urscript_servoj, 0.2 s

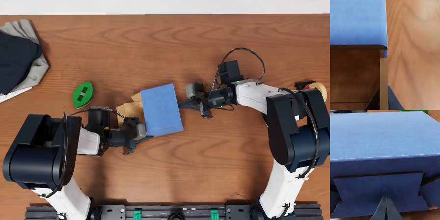R joints 11 120 64 -18 -65 -73, 344 -27 56, -6 91 -41, 100 7 0, 0. L joints -5 111 26 22 65 59, 250 80 17, 13 -92 -37, -99 -15 2, 3. Camera 61 32 795, 34 0 -94, 0 -100 0
servoj([0.2004, 2.0992, 1.1247, -0.3225, -1.1355, -1.2763]) # right
rq_move(255) # right
servoj([-0.0926, 1.9326, 0.4478, 0.3905, 1.1378, 1.0271]) # left
rq_move(248) # left

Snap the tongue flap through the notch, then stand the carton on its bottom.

servoj([0.2751, 2.0524, 1.0816, -0.2419, -1.1626, -1.1755]) # right
servoj([-0.1034, 1.9291, 0.4514, 0.3779, 1.1597, 1.0417]) # left
rq_move(255) # left
